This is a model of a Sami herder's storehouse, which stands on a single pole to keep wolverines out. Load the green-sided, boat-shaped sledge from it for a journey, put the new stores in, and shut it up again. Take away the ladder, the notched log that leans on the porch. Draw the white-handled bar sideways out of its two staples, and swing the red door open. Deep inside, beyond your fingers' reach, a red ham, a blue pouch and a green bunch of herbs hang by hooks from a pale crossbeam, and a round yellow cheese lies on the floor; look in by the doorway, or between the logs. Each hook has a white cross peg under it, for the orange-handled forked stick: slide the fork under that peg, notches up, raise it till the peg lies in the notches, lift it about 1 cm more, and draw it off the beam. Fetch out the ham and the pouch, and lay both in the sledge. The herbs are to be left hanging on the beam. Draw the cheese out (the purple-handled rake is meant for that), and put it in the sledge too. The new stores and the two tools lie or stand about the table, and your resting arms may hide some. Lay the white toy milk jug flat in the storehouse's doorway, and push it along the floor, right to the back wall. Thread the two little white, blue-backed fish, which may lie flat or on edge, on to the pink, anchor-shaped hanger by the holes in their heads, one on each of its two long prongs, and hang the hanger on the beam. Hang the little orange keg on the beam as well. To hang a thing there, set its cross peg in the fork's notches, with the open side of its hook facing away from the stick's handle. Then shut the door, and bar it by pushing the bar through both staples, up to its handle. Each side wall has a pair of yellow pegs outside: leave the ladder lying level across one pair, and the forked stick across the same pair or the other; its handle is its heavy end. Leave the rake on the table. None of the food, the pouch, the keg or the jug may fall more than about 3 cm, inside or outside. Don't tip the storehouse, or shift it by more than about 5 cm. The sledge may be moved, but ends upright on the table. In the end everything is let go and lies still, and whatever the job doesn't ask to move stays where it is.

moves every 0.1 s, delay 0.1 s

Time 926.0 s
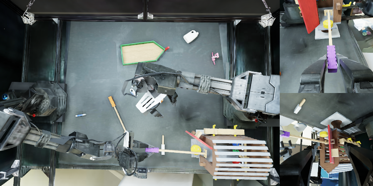C586 R519663240540579453575502566051 L505681203595530495494501400016

R499499490501495502500 L494493502
R500499477501488505500 L479494502
R501500466501483507500 L467495502
R501498473501487506500 L474497499
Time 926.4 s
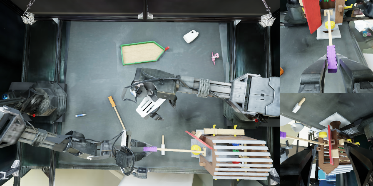C586 R519663237542580456570503572051 L501679204595530496496500400016

R505499472501486505500 L471498498
R508501471501484505500 L466500500
R507500477501488505500 L473499498
R509502475501488503500 L471504493500499501490
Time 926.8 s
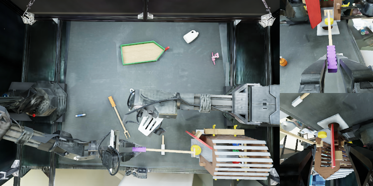C586 R521664227544583465556506583051 L491677204596529496495500400016

R511502478501487503500 L467508492500496501490
R512504477501486502500 L462509489500496501490
R515505473500485502500 L459511487501496501490
R516506475501485502500 L460511489501495501490
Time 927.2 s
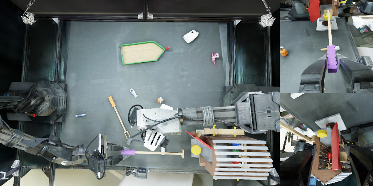C586 R524666219546584472543506590051 L479678201596529499499500400016

R517507477501485501500 L459512489501494501490
R512504485501490501500 L472509493501496501490
R513505485501490500500 L472510493501496501490
R516507485501488500500 L469513495501495501490
